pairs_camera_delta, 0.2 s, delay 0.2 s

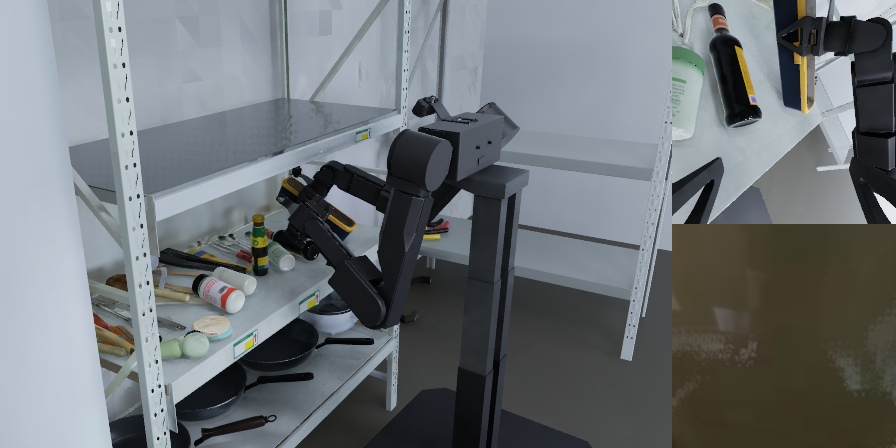R -110 -55 2140, -55 69 47, 34 -33 88, 67. L -69 -3 1829, 11 7 99, 64 -76 -1, 99. Camera 787, 0 -94 -34

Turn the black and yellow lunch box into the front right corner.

R: position x=+44 y=-7 z=-35 rotation rx=+1.1 ry=-1.9 rz=+4.0 grip=-17 | L: position x=+10 y=-5 z=+23 rotation rx=+1.6 ry=+6.7 rz=-3.3
